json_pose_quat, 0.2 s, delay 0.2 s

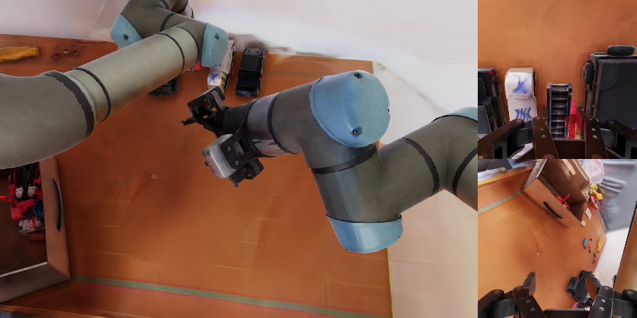R 360 87 316, 35 64 -69, 54 46 70, 70. L 778 180 88, 22 -3 -97, 13 99 0, 41. Camera -7 -16 856, 52 7 -85, 4 -100 -5
{"right": {"position": [0.360, 0.087, 0.316], "rotation": [0.048, 0.341, 0.852, 0.394], "gripper": 0.070}, "left": {"position": [0.778, 0.180, 0.088], "rotation": [0.113, 0.066, 0.991, -0.008], "gripper": 0.041}}

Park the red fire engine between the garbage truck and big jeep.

{"right": {"position": [0.361, 0.087, 0.315]}, "left": {"position": [0.783, 0.179, 0.074], "rotation": [0.113, 0.066, 0.991, -0.009], "gripper": 0.001}}
